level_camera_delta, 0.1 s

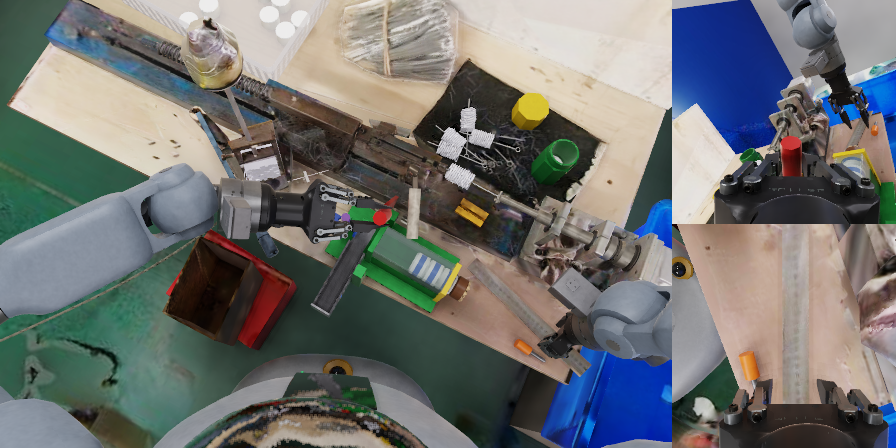R 383 1029 77, 0 100 0, 72 0 69, 48. L 72 818 239, 96 27 1, -13 51 -85, 25. Camera 1044, 0 96 27, 100 0 0

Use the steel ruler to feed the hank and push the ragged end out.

R502506501500500500499 L500500500500500500499
